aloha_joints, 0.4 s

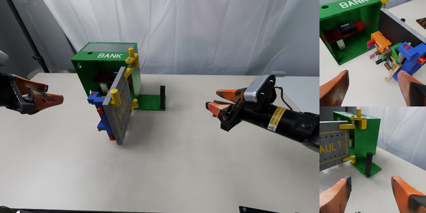R joints -10 76 -19 -66 -56 31, 295 -177 207, 73 64 -24, 67 -73 9, 60. L joints 40 68 -41 -61 63 97, 282 278 241, 66 -49 -57, -59 -80 0, 69. Camera -14 -12 481, 72 0 -70, 0 -100 0
[0.692, 1.194, -0.711, -1.072, 1.092, 1.694, 0.69, -0.176, 1.322, -0.330, -1.160, -0.969, 0.549, 0.60]

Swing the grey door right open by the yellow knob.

[0.692, 1.194, -0.710, -1.072, 1.092, 1.694, 0.70, 0.179, 1.367, -0.583, -0.749, -0.541, 0.350, 0.60]
